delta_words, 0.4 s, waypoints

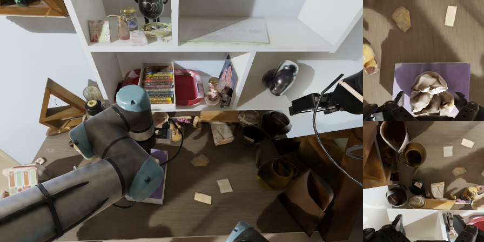R 334 316 312, -3 87 49, -100 1 -7, 88. L -108 585 314, 0 100 1, -6 1 -100, 87. Camera 742, 2 76 65, 100 -2 0

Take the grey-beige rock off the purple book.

L right 3 down 55 near 2 ccw 1
